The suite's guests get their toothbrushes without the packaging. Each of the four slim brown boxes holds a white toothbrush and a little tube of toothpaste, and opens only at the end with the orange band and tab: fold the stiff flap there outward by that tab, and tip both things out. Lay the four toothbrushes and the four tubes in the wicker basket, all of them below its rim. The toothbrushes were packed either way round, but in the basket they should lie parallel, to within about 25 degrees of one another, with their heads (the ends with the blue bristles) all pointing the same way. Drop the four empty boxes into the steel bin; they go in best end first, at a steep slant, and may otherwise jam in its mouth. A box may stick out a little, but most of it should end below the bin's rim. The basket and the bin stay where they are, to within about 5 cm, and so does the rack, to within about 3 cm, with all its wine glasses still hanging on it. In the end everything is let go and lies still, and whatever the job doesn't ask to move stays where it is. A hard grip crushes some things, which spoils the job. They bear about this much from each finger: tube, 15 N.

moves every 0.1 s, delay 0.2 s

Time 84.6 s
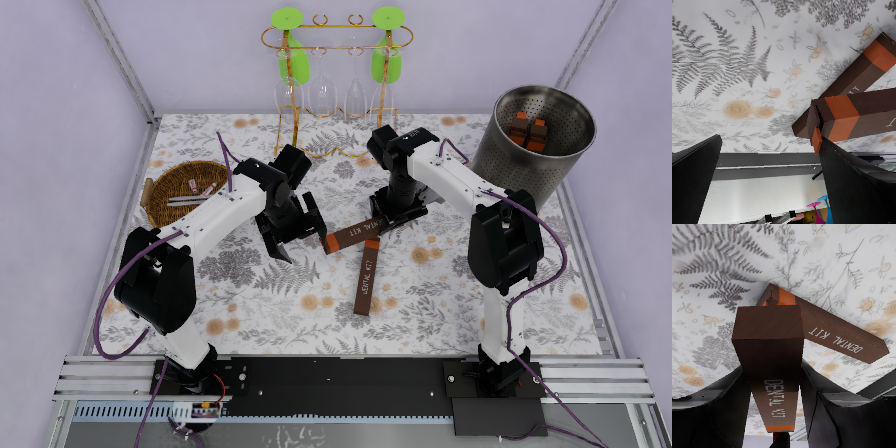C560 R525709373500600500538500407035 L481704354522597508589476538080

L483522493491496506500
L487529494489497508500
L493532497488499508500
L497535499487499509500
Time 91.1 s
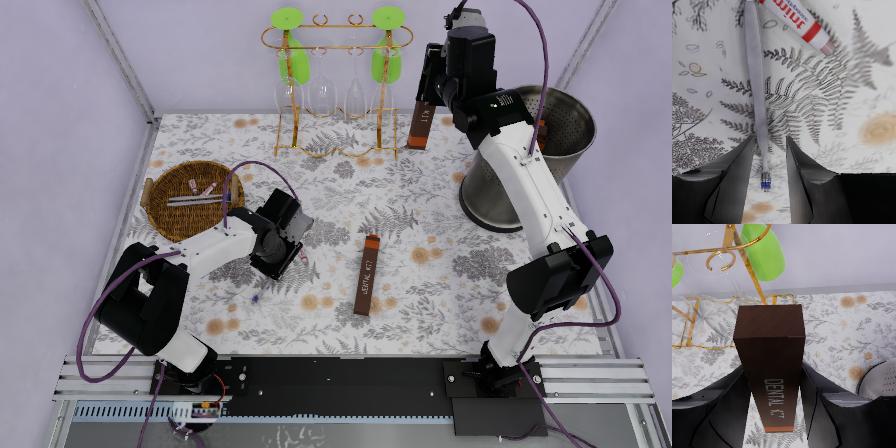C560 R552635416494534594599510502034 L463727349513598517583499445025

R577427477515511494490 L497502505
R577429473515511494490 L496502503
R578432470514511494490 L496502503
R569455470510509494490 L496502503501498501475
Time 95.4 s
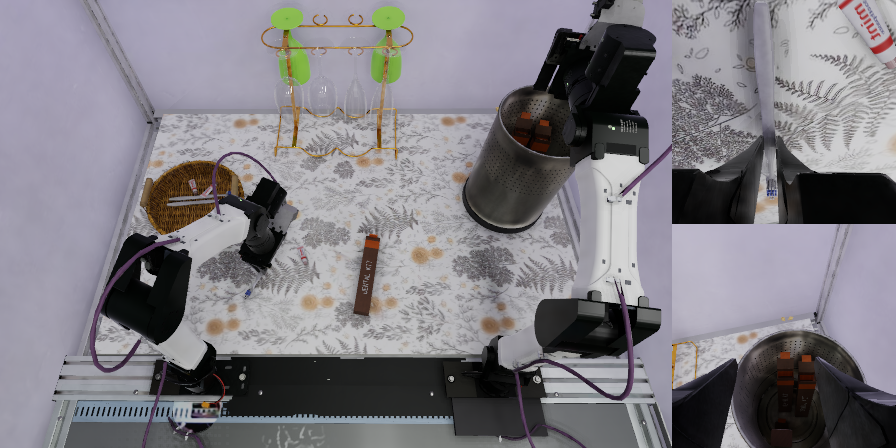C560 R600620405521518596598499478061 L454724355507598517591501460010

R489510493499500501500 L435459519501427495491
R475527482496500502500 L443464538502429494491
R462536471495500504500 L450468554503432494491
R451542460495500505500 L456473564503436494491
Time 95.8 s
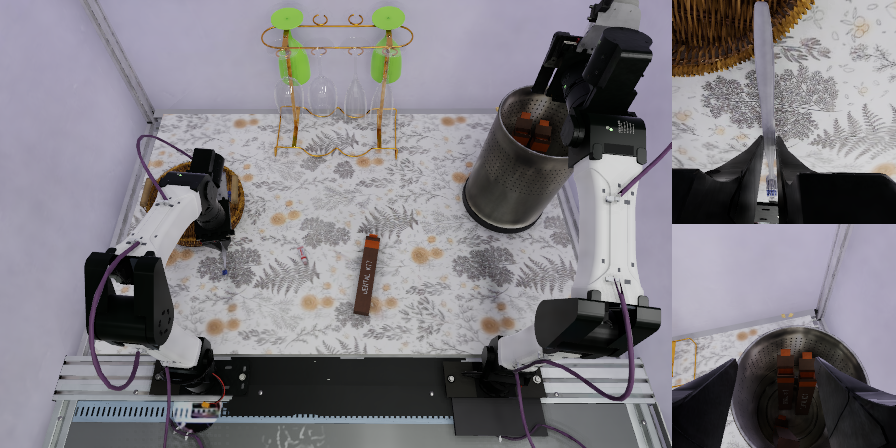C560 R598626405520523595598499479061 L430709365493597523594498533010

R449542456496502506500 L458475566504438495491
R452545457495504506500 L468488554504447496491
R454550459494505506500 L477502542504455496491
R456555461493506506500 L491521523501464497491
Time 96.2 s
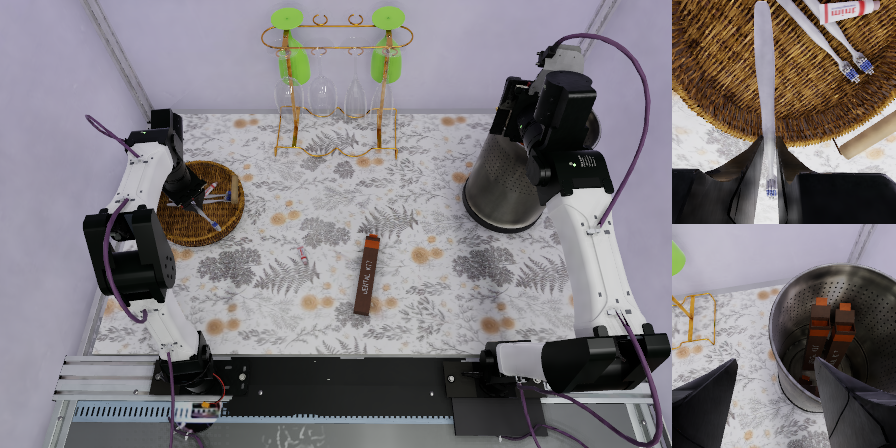C560 R579642392513533594599502486061 L414705389483596521558493581010

R457559460492507507500 L499532515500469497491
R457558459492508507500 L502535510502460499491
R458558459492509507500 L504536506504449500491
R460559458492509506500 L505528501503450500491
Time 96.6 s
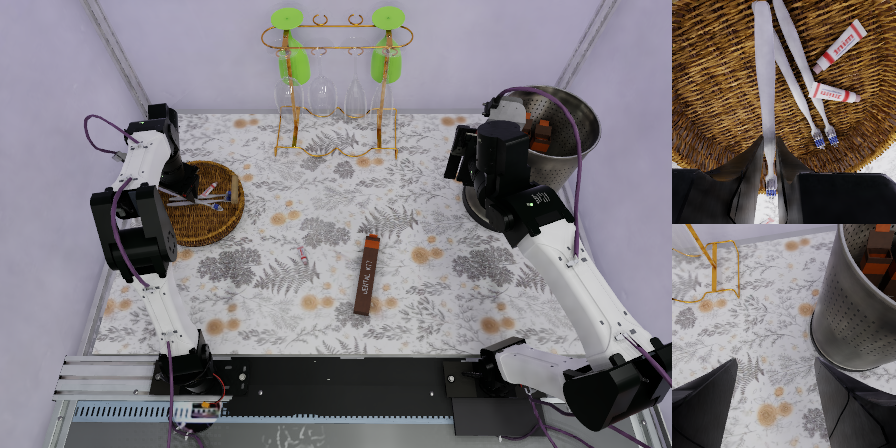C560 R560661380507543590599507489061 L411716396478597513528494596010

R462562458491509506500 L506520501503455500491
R463563459491510505500 L507507502503470500491
R462566461490510504500 L507499501503482500491
R461569461490509503500 L508496499501491500514
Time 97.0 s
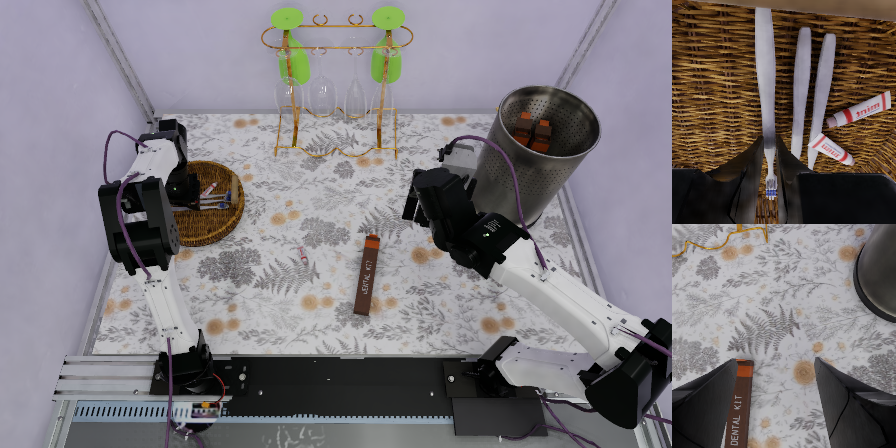C560 R542678367502551586599514489061 L410725396474596503485493599010

R462569461490509503500 L508495498500496500510
R465563463491509503500 L509486496499499500509
R466558466493508503500 L510477494
R478545474495508502500 L520456488500507500500
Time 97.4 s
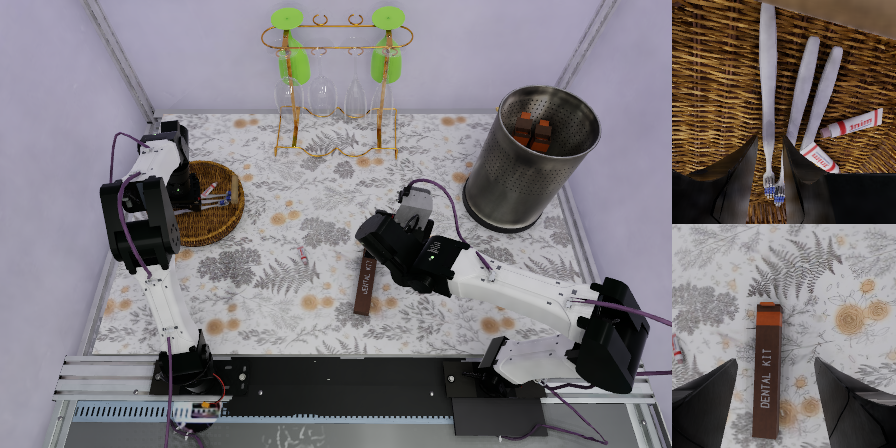C560 R524699355499563578598517487061 L409726397473596503477491597020

R488532482498507501500 L529435483501514501500
R500516492501507500500 L550423476503529502506
R505507498502505499500 L566417471504541503506
R508504500503504497500 L579428464504552504500
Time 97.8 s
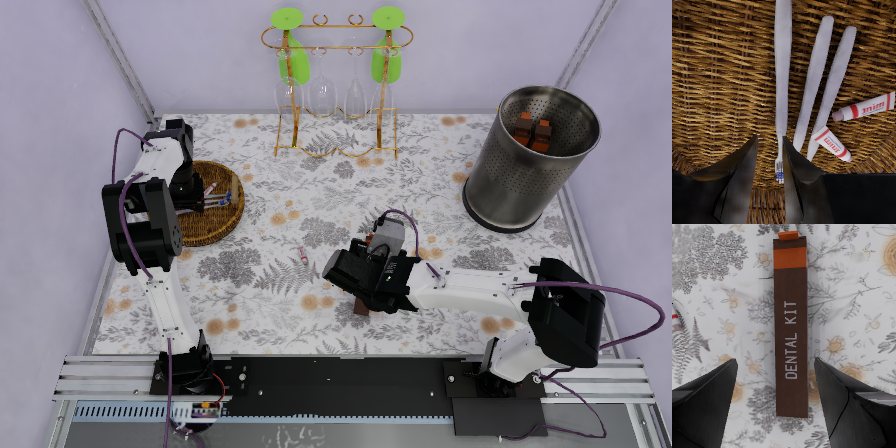C560 R516710348500568573597519483061 L414721394473596502482493598020

R510503500503502496500 L583446456501557505500
R511503500503502495500 L583476451498559507500
R511503500503501494500 L582495452498560507500
R510503500502501494500 L578516457501558507500
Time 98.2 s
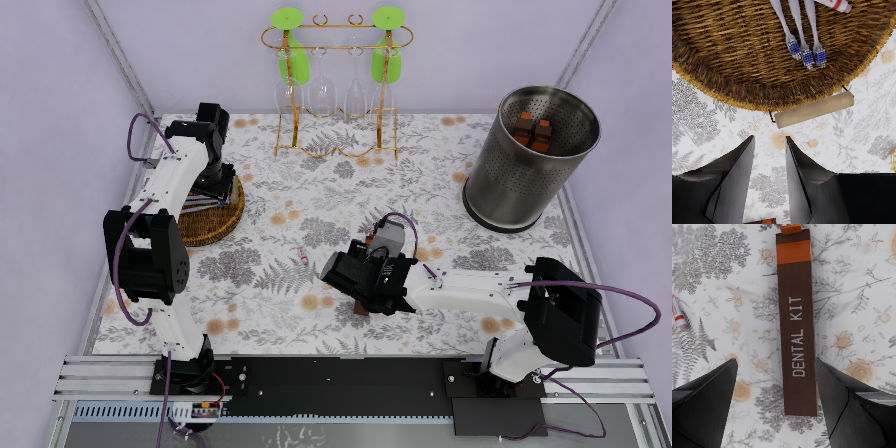C560 R515711347499568574595522480061 L442700384476594523536487592025

R509502500502501495500 L575527465504556506500
R508502500501501496500 L569531474507551504500
R506502499500501497500 L567530482509548502500
R504502499 L554519492510537500500
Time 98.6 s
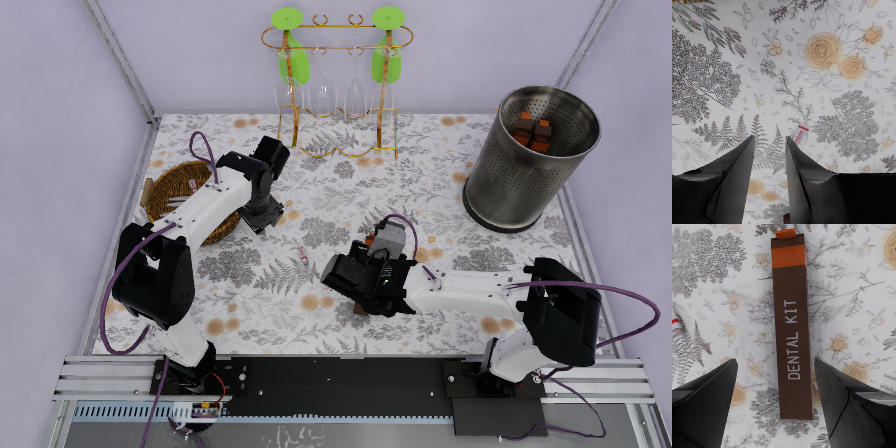C560 R516711348502566575596520480061 L464712368484595528581496559025

R501501499 L541511498510528499500
L525501504508517498500
L513498505505510499500
L507496504503506499500
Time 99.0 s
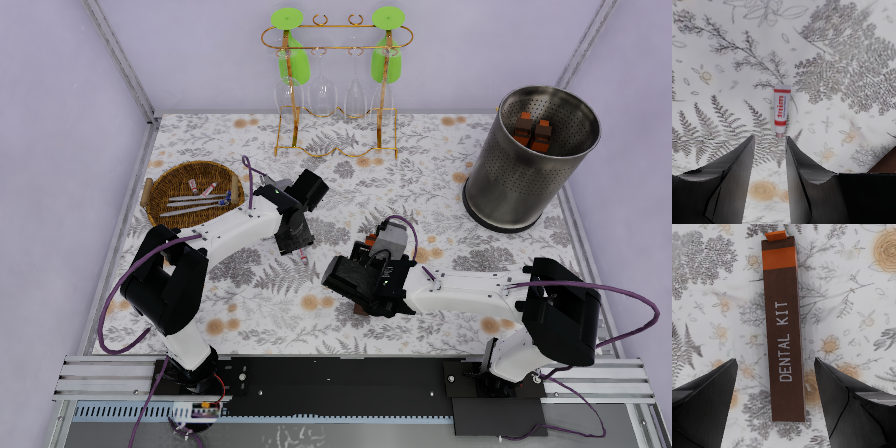C560 R518712347504566575596518479061 L477719364494593537595494532025

L504496502502504500500
L503496501501504500500
L503496500501504500500
L503496500501503500500
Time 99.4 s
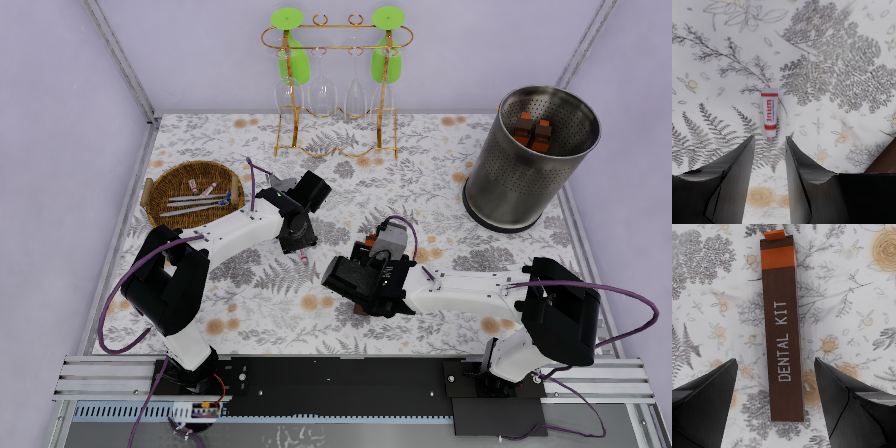C560 R518712347504566575596518479061 L478719365496592539596492528025

L503496500
L502497501
L502497501
L502497501
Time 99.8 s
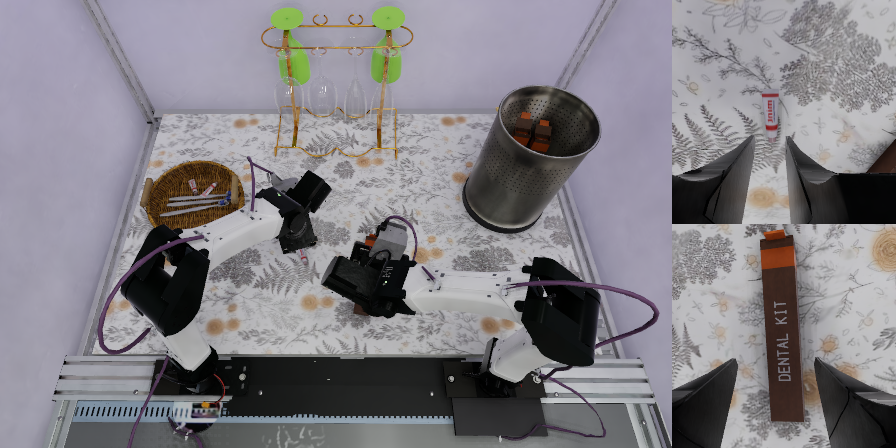C560 R518712347504566575596518479061 L478719365496592540596493526025

L502497501
L502497500
L502497500
L502497501
L501497501
L501497501
L501497501
L501497501
L501497501
L501497501
L501497501
L501497501
L500498501
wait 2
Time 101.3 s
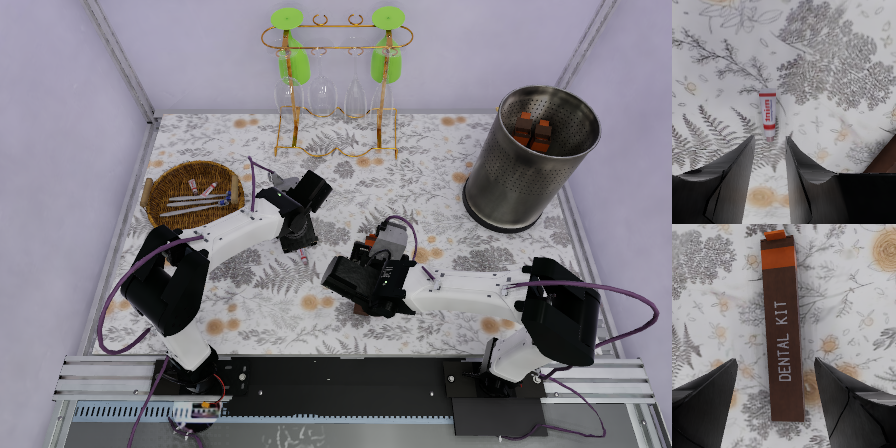C560 R518712347504566575596518479061 L479718365497591540597493525025

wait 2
R499507498499498498500 L499510499497498501500
R497514496498497495500 L499519499495497503500
R496531494496496489500 L500528499492495505500
R495544492494495485500 L499536498490494506500
R497542495494496485500 L497536496490495507500
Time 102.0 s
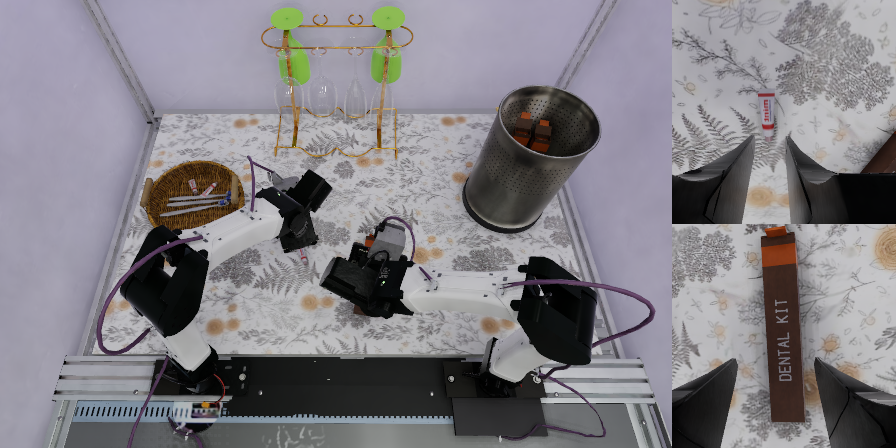C560 R517714347505567574597515480061 L479718365497591540596492526025

R498533497495497488500 L495530494491496506500
R499514500498498494500 L495520495494498505500
R498503501 L496514496496498504500
L496513495496499504500
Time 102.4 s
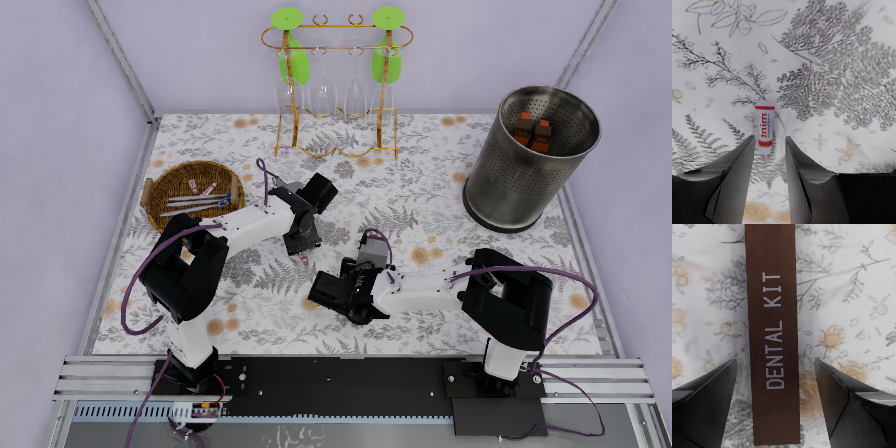C560 R516728345514570570598499482061 L480725366492594534595497530025

L495513495496499504500
L495513495496499504500
L495513495496499504500
R501499500500499499495 L495512495496499503495
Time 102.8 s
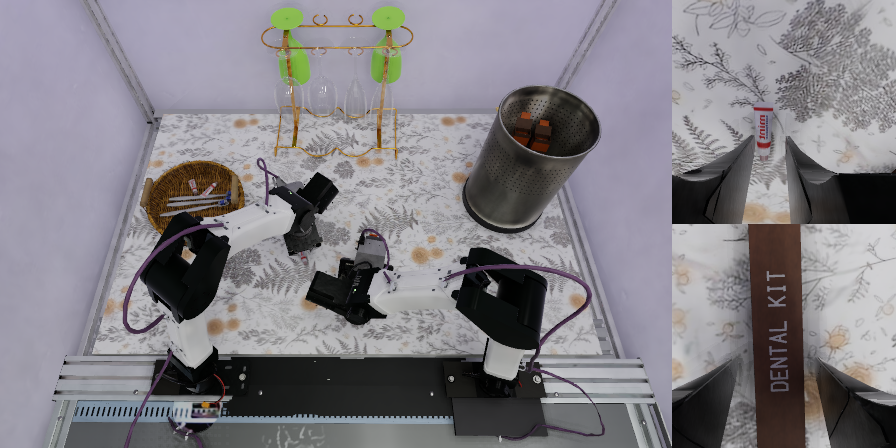C560 R516728345513570570598499482061 L480726366492594534595497530025

R501499500500499499495 L496507495497499503495
R501499500500499500492 L498503497499500501492
R501499500500500500492 L499500498499500501492
R501499500500500500492 L499500499500500500492
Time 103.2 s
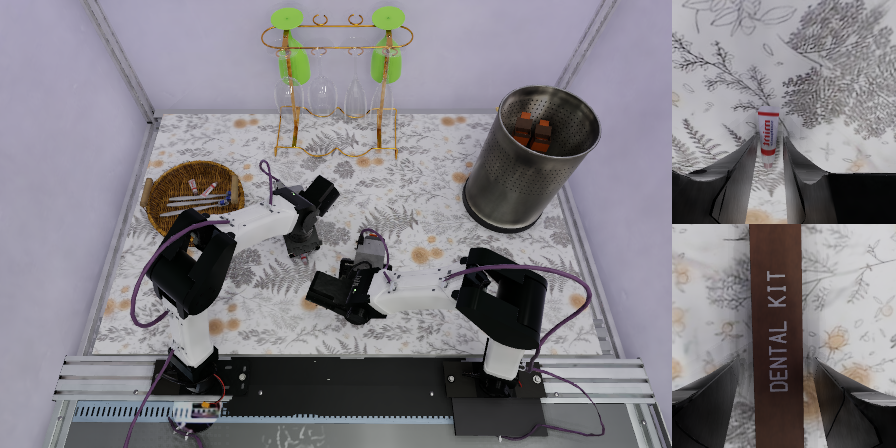C560 R516728345513570570599498483056 L479728365489594531595501531019

R501499500500500500492 L500500499500500500493
R501499500500500500492 L500500500500500500495
R501499500500500500492
R501499500500500500492
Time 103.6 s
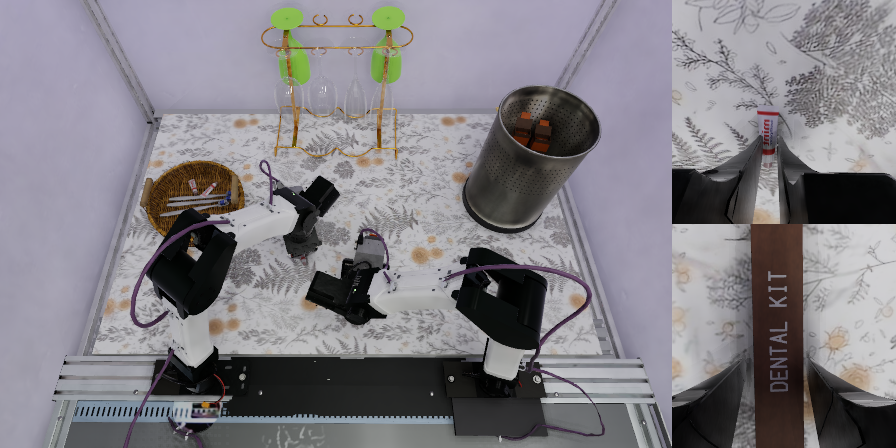C560 R516728345513570570599498484044 L479728365489594531595501531010

R501499500500500500492
R501499500500500500492
R501499500500500500492
R501500500500500500492
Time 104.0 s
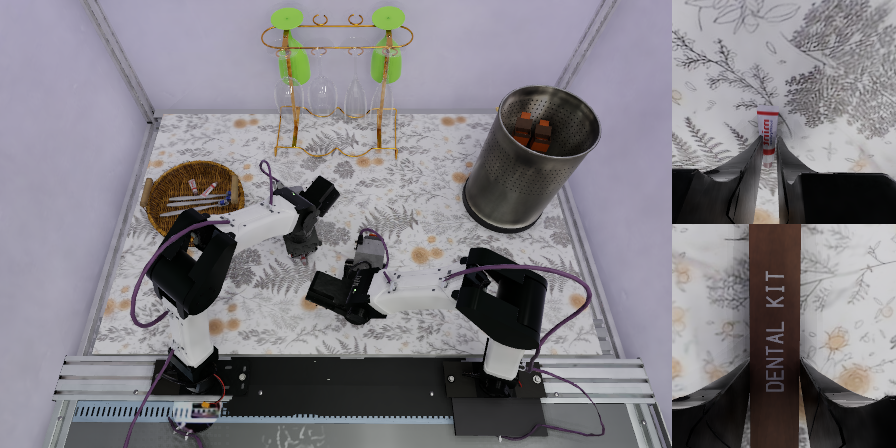C560 R516728345513570570599498484035 L479728365489594531595501531010

R501500500500500500495
R501500500500500500495
R501500500500501500506
hold
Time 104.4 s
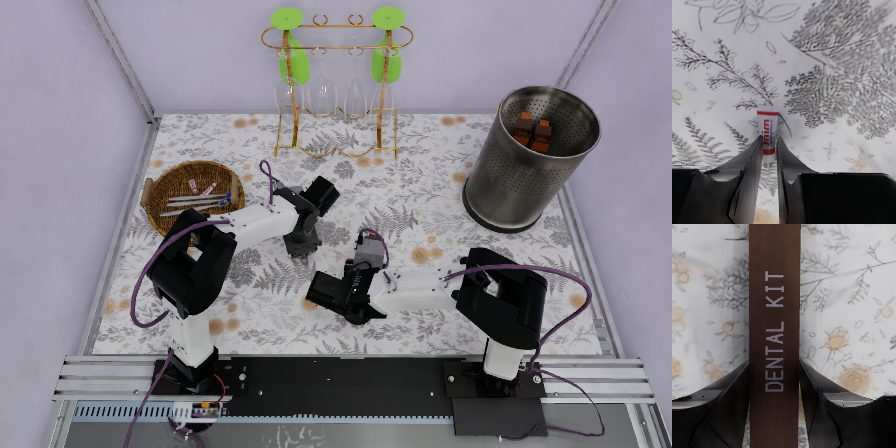C560 R516728345513570570599498484035 L479728365489594531595501531010

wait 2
R500492501500500500490 L497493501
R499484501 L494485502
R493466505491491496490 L480468507501497500500
R486450510483483493490 L468452512503495499500
R481453513472466489490 L445447521507487497500
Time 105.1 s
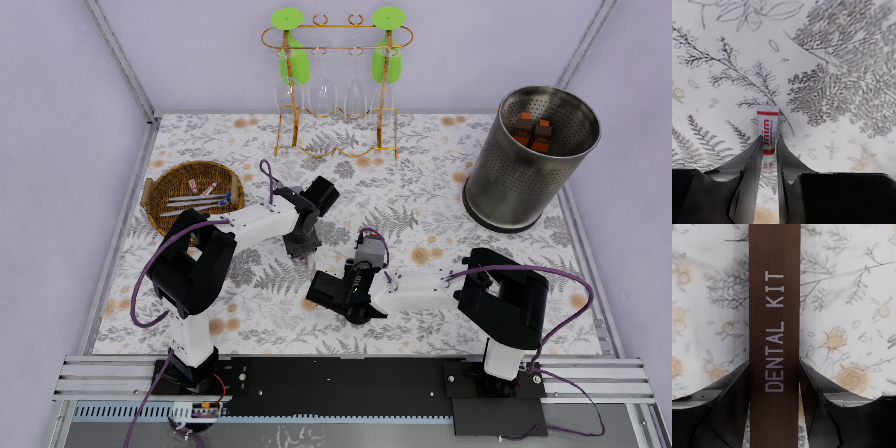C560 R516725345513571569599496485035 L478727364487595529595503531010

R484466512465453486490 L428448526510482497500
R489487504463438486490 L419458527511478497500
R488499498464428489490 L415470525510477498500
R483507496470422497490 L415478523509477499500
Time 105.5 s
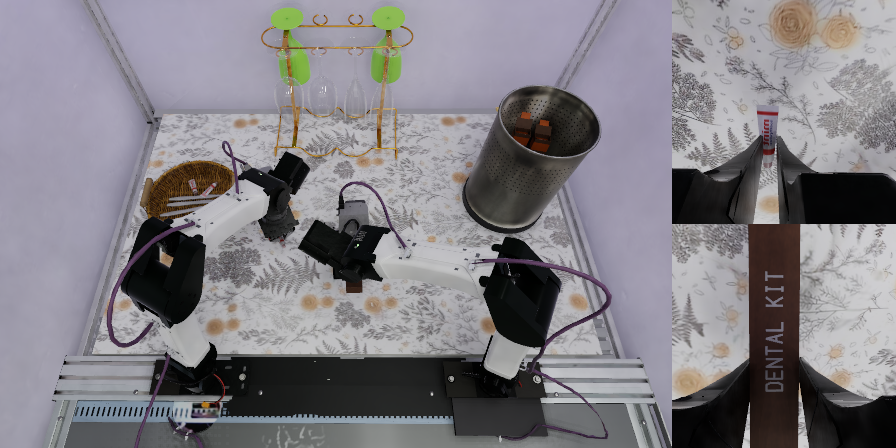C560 R509708353498585552598492517035 L460713373485592535587496549010

R479508497476419505490 L416480523510477499500
R475504499486418516490 L424488523508479499500
R472498502493419525490 L430493525507480499500
R469495505503422533490 L450507521503486499500
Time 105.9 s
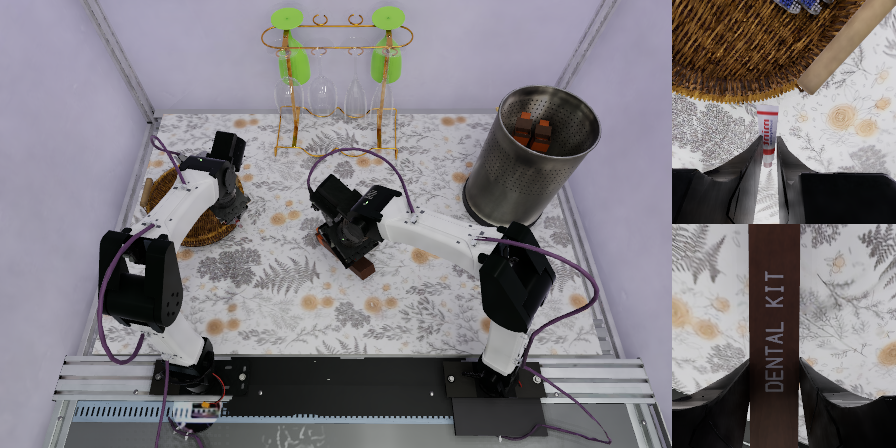C560 R507708354478595523572500569035 L437709379477591534571492570010

R465493508510426540490 L466521518498491499500
R465494508512439539490 L485535510493497498500
R470498504512451534490 L494540505490500498500
R477501498508468524490 L498533504492501498500
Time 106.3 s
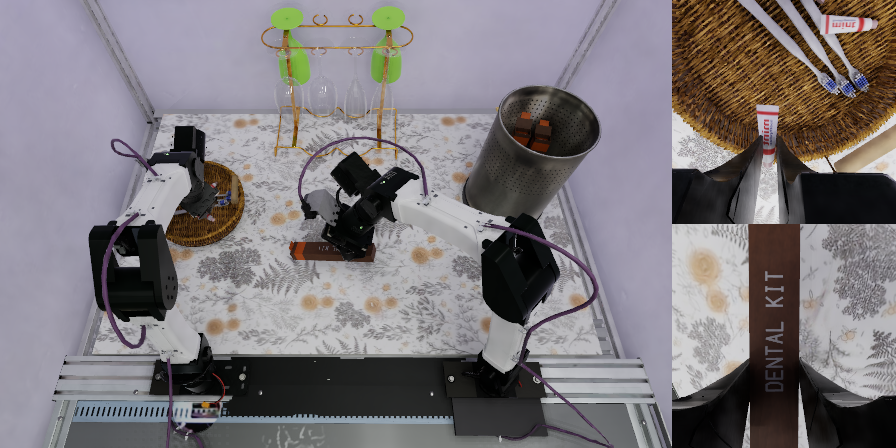C560 R502705357445583494505510599035 L421714383471592526558495581010

R482504496503479517490 L499526505495501498500
R486505496500488511490 L499512507
R489505498498492508490 L499503508
R491506499497495506490 L499498509503501499511
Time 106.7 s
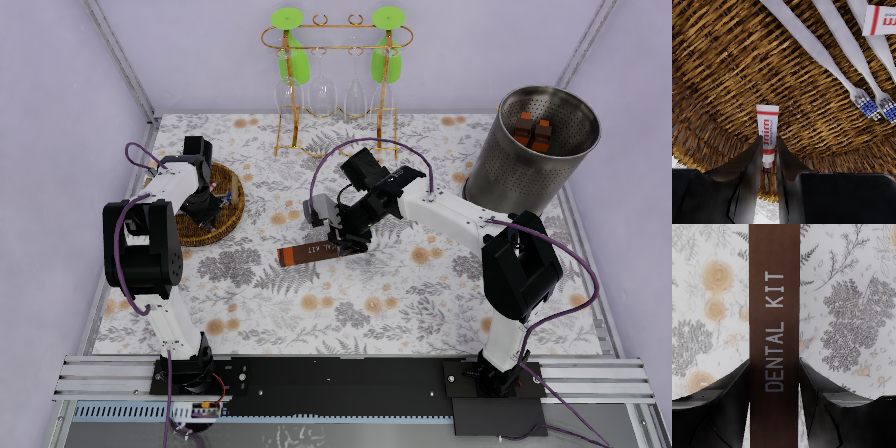C560 R499704357435575486479501598035 L421725381471595515558504582010

R492507499497496505490 L499497508503501499511
R494507499497497504490 L499497508503501499509
R496505498497498503490 L499498507503501499500
R498502498498499502490 L499499506502501499500
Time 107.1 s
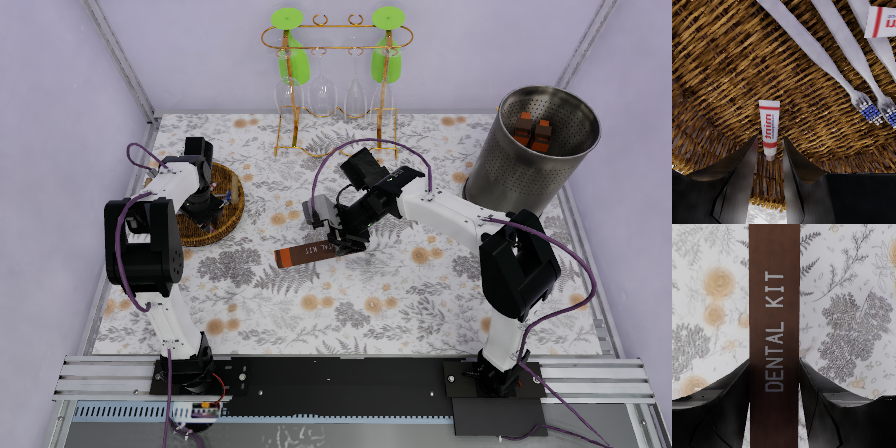C560 R497705357433572483476500597035 L421725382471594516558504582021

R499501498 L499499505
L500490502
L500482498
L508460488499504497500
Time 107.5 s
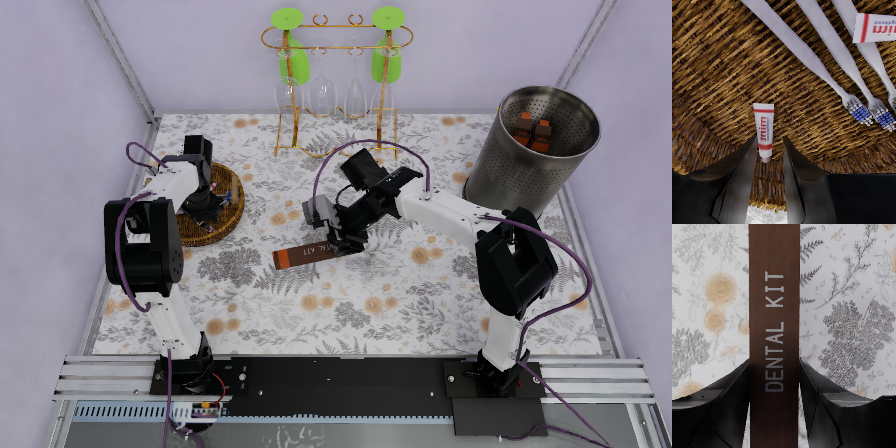C560 R496706357431570481475501597035 L420724384471594518558502581021

L515440477498508495500
L535432459497519490540
L553431446498529485540
L570454430496539481540
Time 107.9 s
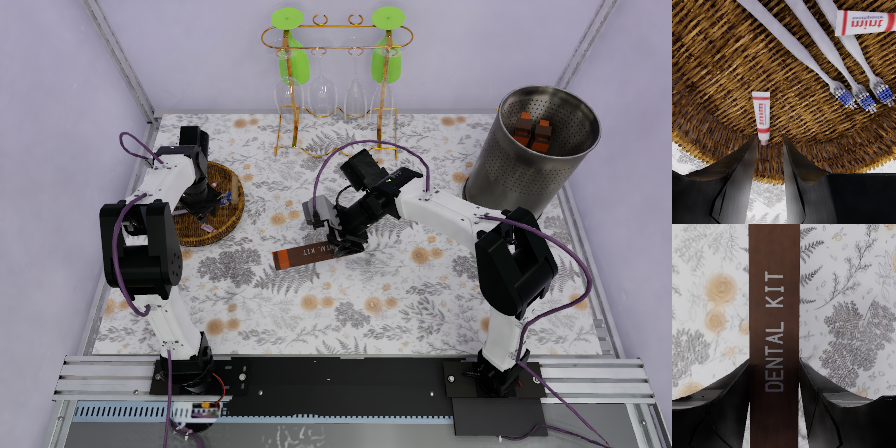C560 R496706357431570481475501597035 L422712383476595521562499578031

L582478421493546478521
L583495418490548478516
L579499421490547478506
L561495439493537482500
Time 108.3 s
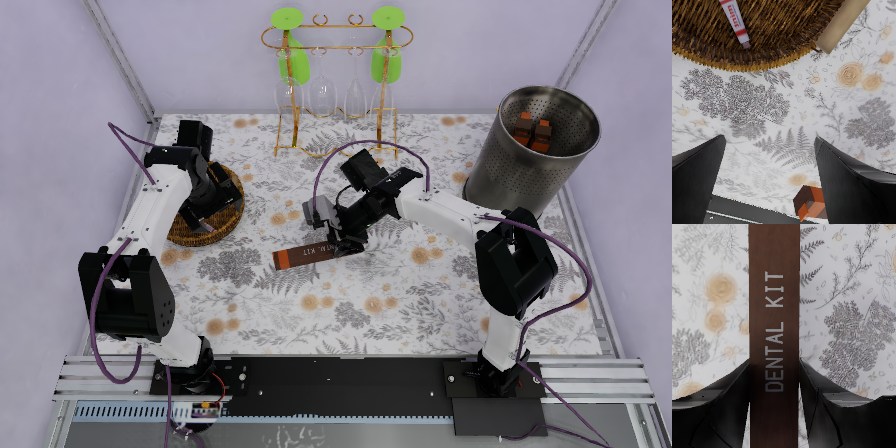C560 R496706357431570481475501597035 L439698368498596528583486554076

L546493452495528485500
L526495467496516490500
L514500476495509494500
L506503481495505497500
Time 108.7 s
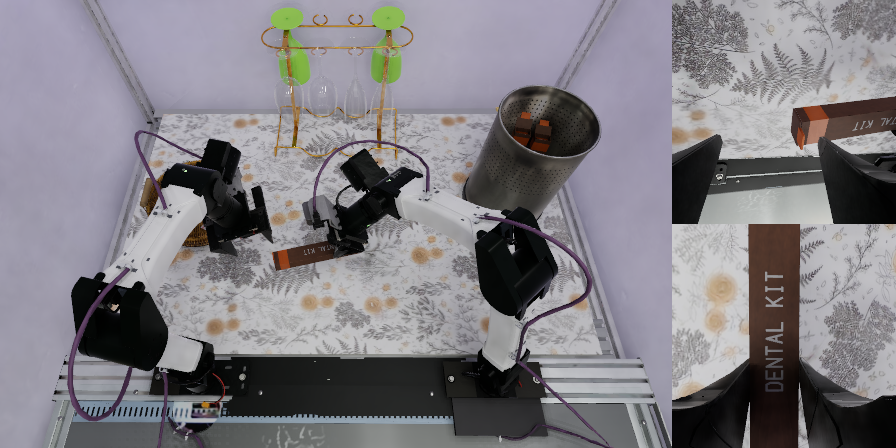C560 R496706357431570481475501597035 L457696353523595521594473521079

L505504483495504498500
L504504484496503498500
L504504484496503498500
L503503486496502499500
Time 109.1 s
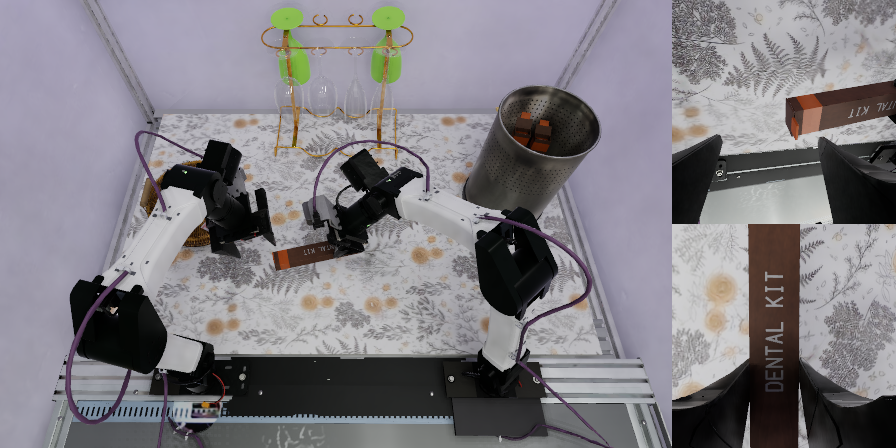C560 R496706357431570481475501597035 L457696352525595520594472519079

L503500491
L502498496
hold
hold
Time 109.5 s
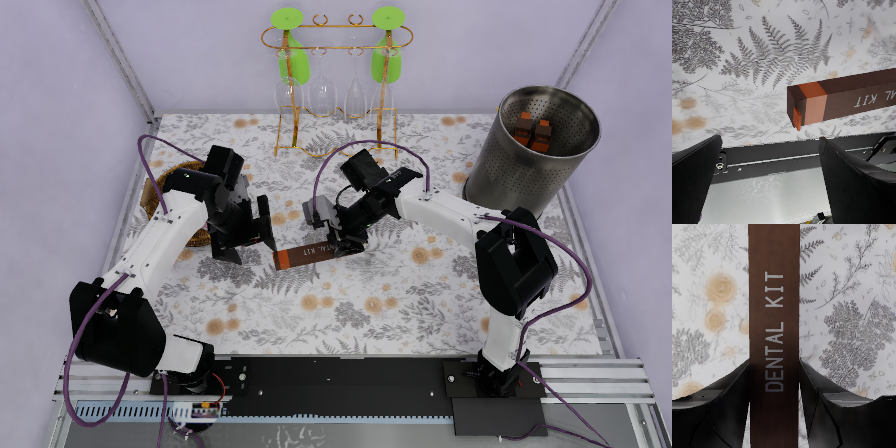C560 R496706357431570481475501597035 L458697349526595515594471518079

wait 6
L502509504497501501500
L504518506494502502500
L505525506490502503500
L505530506488502503500
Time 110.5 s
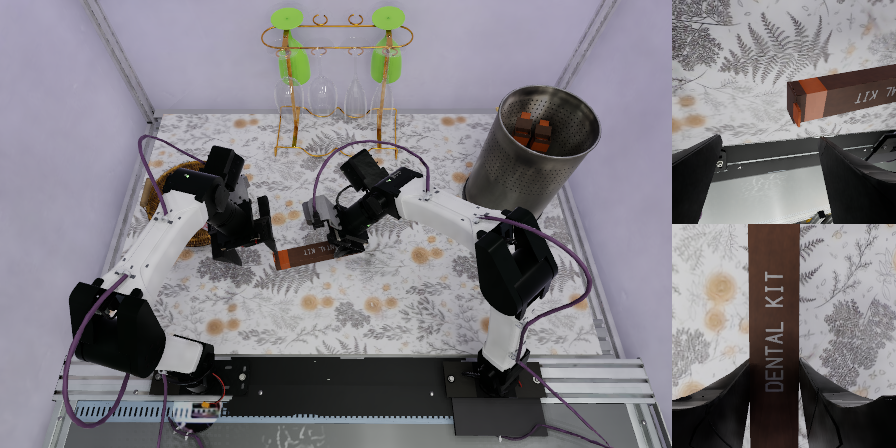C560 R496706357432571481475501597035 L458697348526596514594472518079

L503521506492502502500
L502511506497501501500
L497504504500499500500
L493502502501497500500
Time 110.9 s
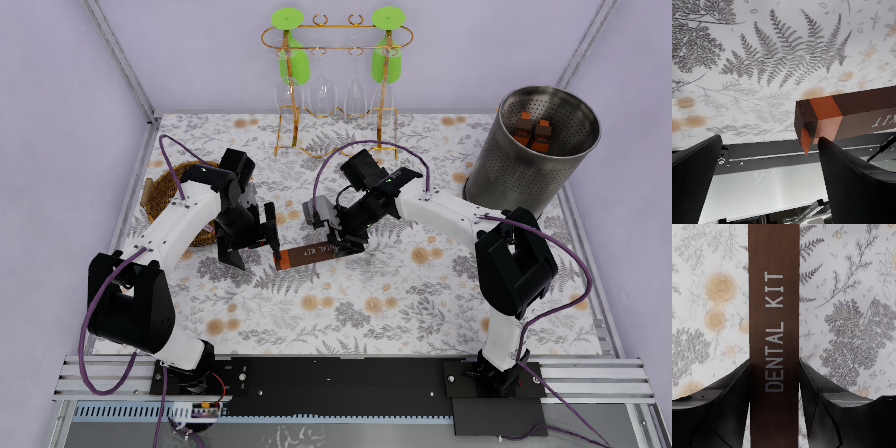C560 R496706357432571481475501597035 L459704349523597503595477520079

L485503499501494500500
L479503495501492500500
L474504493501490500500
L475504493500490500500
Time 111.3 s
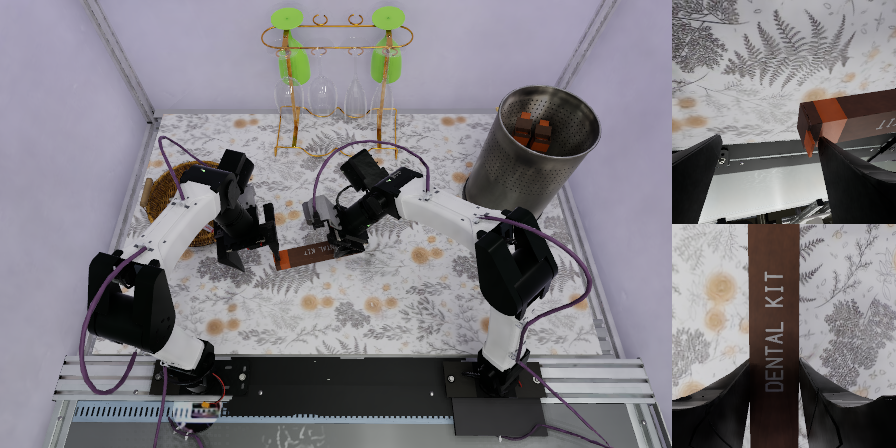C560 R496706357432571481475501597035 L457705348523597503595477523079

L479511494496491501500
L482518495492493502500
L488526496487495502500
L492533497483497503500
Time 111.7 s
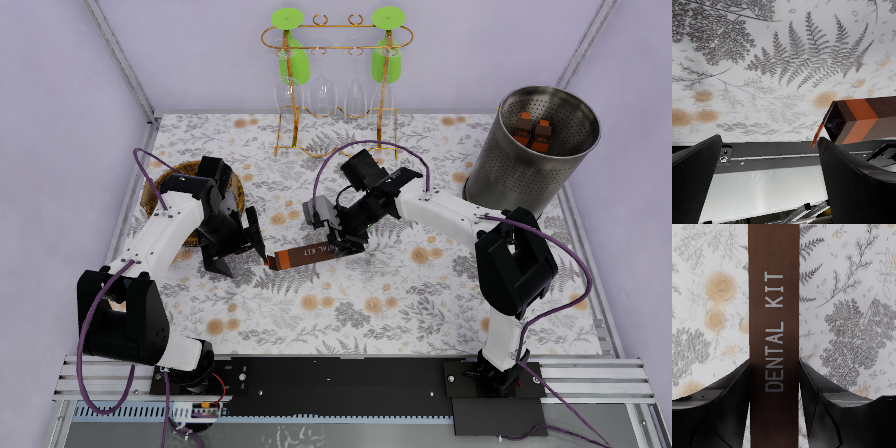C560 R496706357432571481475501597035 L451705346523597505592477532079

L497536498482500503500
L501534500483502503500
R498498500 L501522501490502502500
R498498500 L501512503495502502500
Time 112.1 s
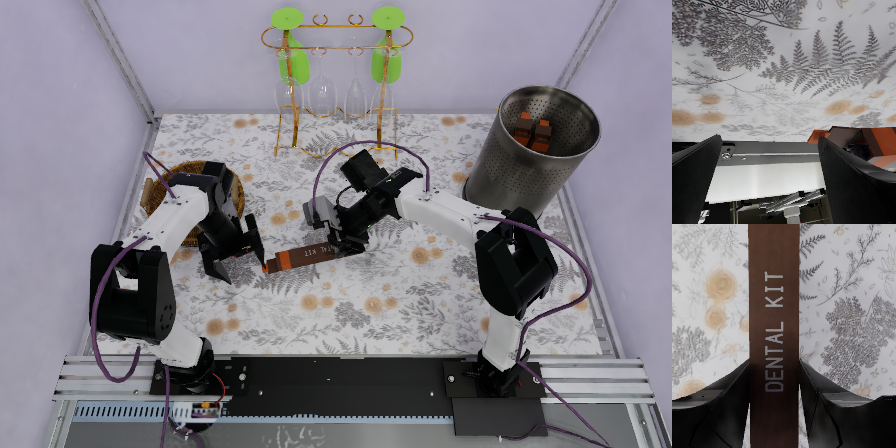C560 R497706357432571481475502597035 L450714345521597489592484537079

R498498500 L496497503503500501500
R499498501 L492489502507497500500
R500499497500503498490 L486468501520495499500
R501501493501507495490 L481449498531493499500
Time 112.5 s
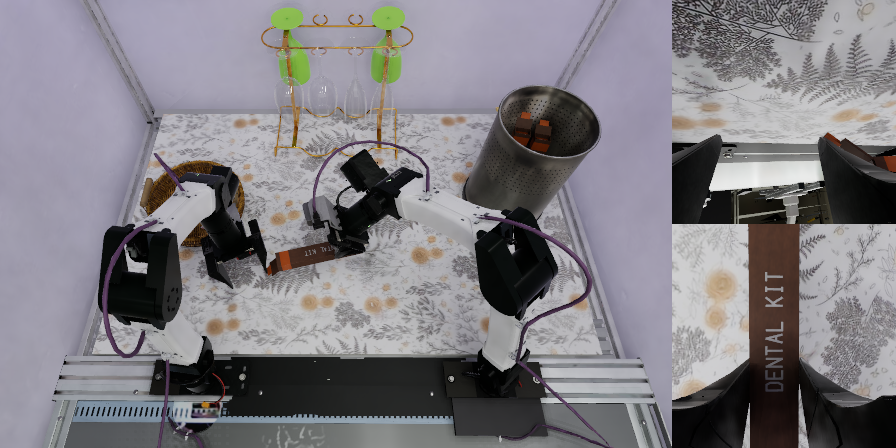C560 R497706357432571481475502597035 L450716345521597486592486537079

R506504482502516485490 L472448497534513500489
R509505474504525476490 L466457499532534503489
R508494474506527469490 L462484500521557508491
R508486480507529465490 L460500503514572512500
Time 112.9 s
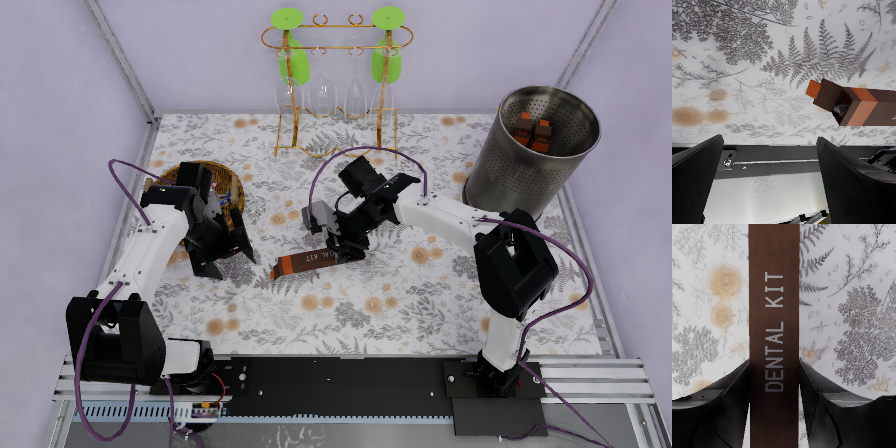C560 R498710353437576484482506598035 L445701344523596517591473530073

R509479494506523465490 L461505505513581511500
R507473505505517466490 L462505505515586510500
R510479508502511468490 L462503506517587507500
R515485504499508468490 L463503506518587506500
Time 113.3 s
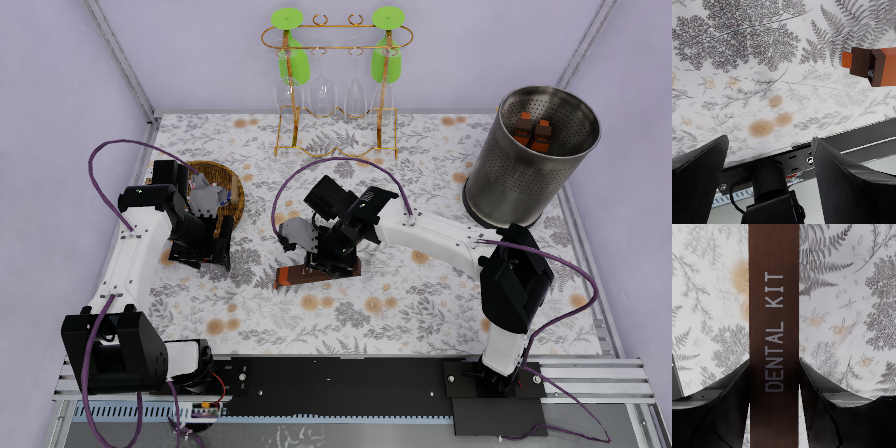C560 R494702346460592499503502600035 L432700344525595516592482464068

R520491497498505473490 L470502506516576503500
R519492495499503478490 L477502506514564502500
R519495494500501484490 L487501506510546500500
R515496496501501488490 L495500505506529498500
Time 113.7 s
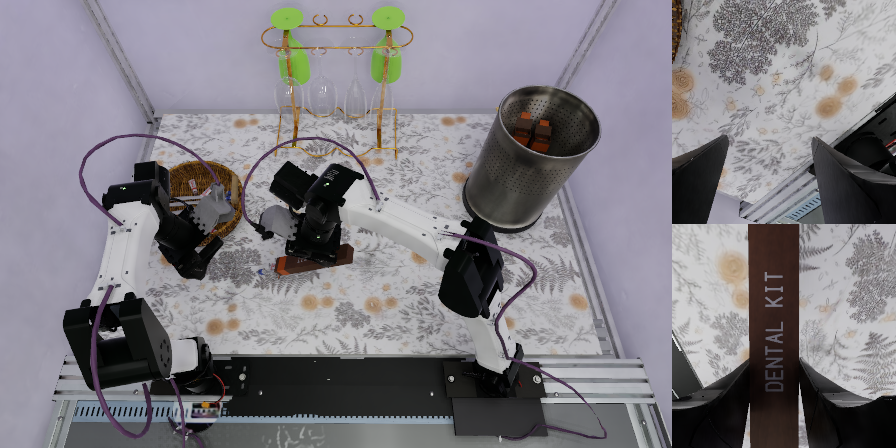C560 R494698348480598499509503600035 L422701345529595512553494415068

R511499499501501492490 L500499504503516497500
R508500501502500494490 L501499503501508497500
R505500502502500495490 L501499502500504497500
R504500502502500495490 L502499502499502497500
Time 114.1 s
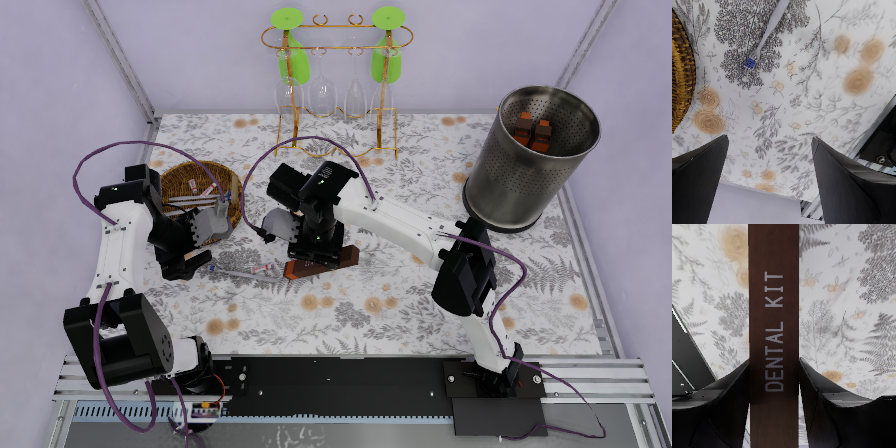C560 R497697346486599498510504599035 L420701346530595510532500405068

R508501502502500497490 L509500502499503497500
R511501500 L516501501499504498500
R526502497501500501490 L536503500499510499500
R538500496502500504490 L554504501499514499500
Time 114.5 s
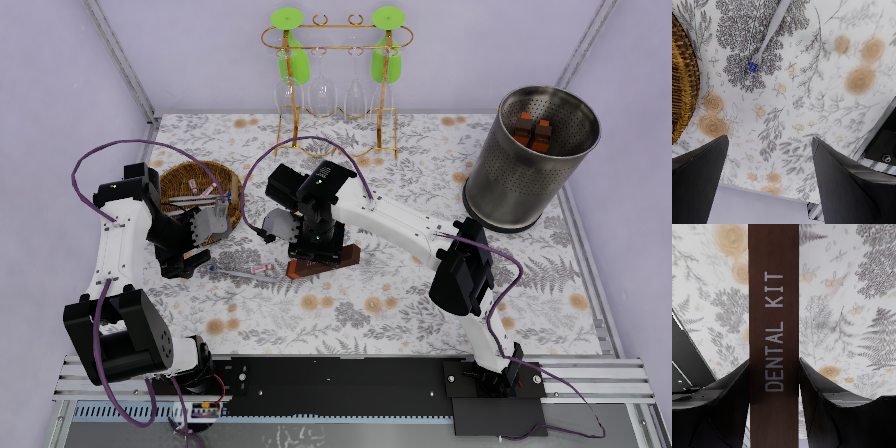C560 R498698347489599498510503599035 L421701347533594509529499404068

R548495496503499509490 L571505501499517499500
R551492497503499511490 L576507502500517499500
R548493500503498514490 L575508503500515500500
R544495501504497515490 L573509505500513500500
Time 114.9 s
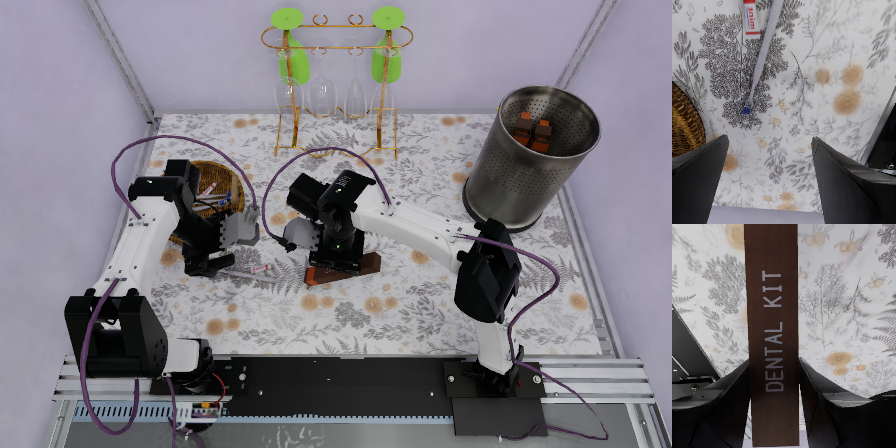C560 R513700343491600498513503599034 L440702347534594500505498400068

R545494499504496515490 L556507508500508500500
R547494498503495515490 L541503511502503500500
R538493498503495513490 L521500510503499499500
R528493498503494511490 L510499507503497500500
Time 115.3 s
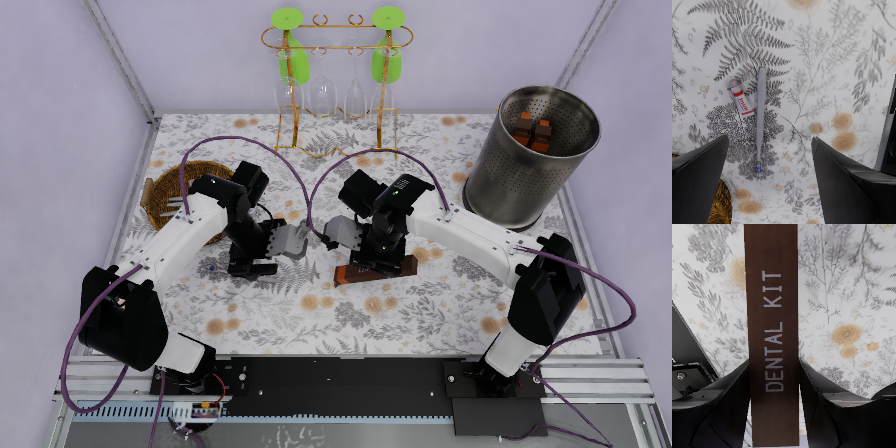C560 R530699343483598500515502599034 L460704347533594491486495401068

R511496498502493509490 L505499505503496500500
R501500497501493507490 L505499504502497500500
R497502497500495505490 L504499505502497500500
R498501498500496505490 L504499504502498500500
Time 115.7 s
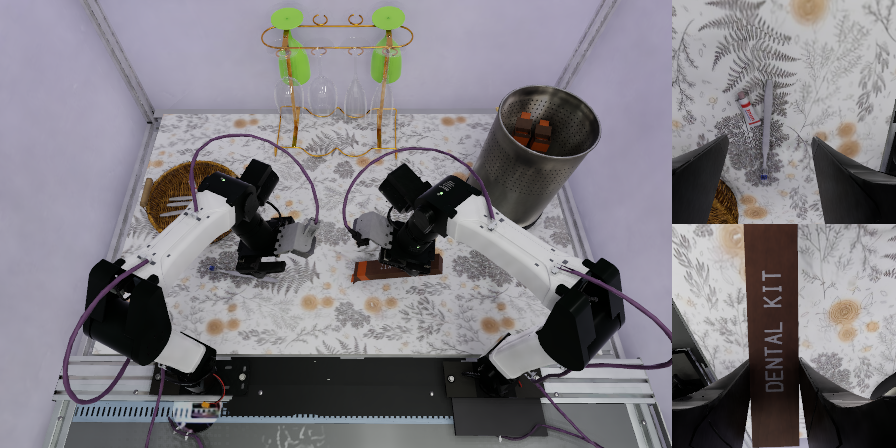C560 R537697343477597502513501599034 L461704348533594492487496401068

R498501499501497505490 L503499504502498500500
R498501499501497504490 L502500503
R498500499501498504490 L500500503
R498498500501499503490 L499500502
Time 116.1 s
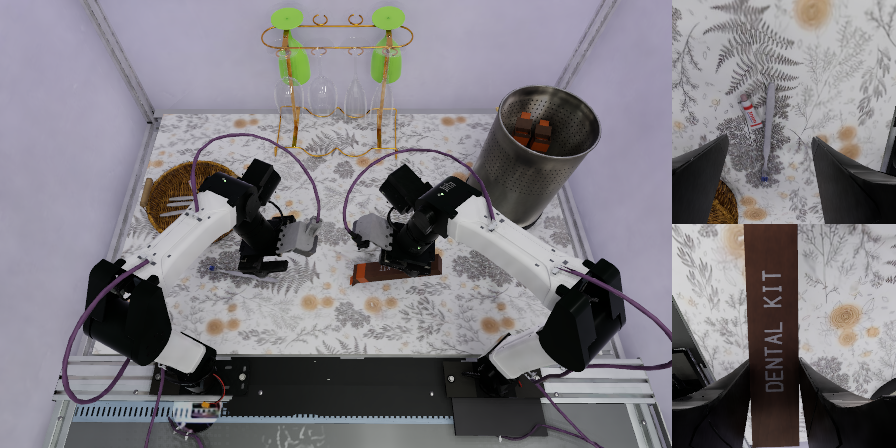C560 R537698342475597501511502599034 L462704349534594493489497401068

R498498500
hold
hold
hold
